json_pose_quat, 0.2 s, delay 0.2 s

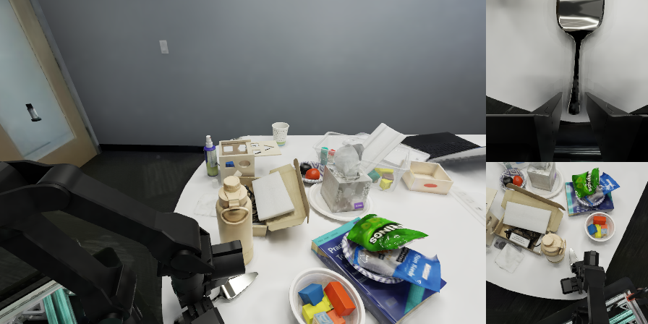R 127 -54 36, 1 15 -99, -22 -97 -14, 27. Camera 38 -328 573, 59 61 -52, 70 -71 -4
{"arm": {"position": [0.127, -0.054, 0.036], "rotation": [0.073, -0.991, 0.109, 0.005], "gripper": 0.027}}

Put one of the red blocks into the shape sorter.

{"arm": {"position": [0.147, -0.076, 0.072], "rotation": [0.071, -0.991, 0.112, 0.002], "gripper": 0.045}}
